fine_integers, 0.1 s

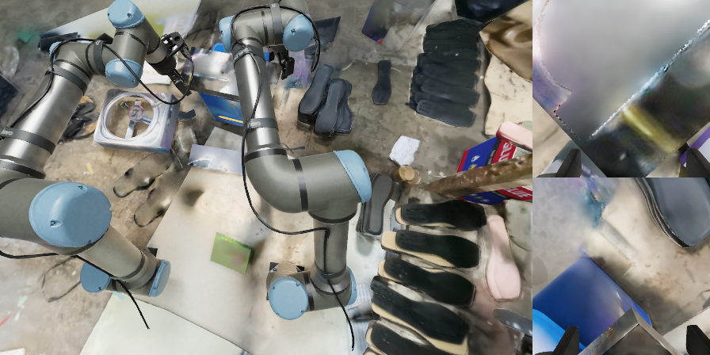R 767 -201 248, -6 8 -100, -81 -59 0, 87. L 684 144 237, 6 -9 -99, -78 -62 0, 87. Camera 190 -261 980, 22 8 -97, 11 -99 -5
76739,-20078,24804,-27589,14026,1347,8726,68414,14439,23685,27815,-13401,1484,8656

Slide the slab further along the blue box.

76553,-20075,26184,-27667,14063,1131,8752,67085,14969,24103,28602,-11300,2424,8711
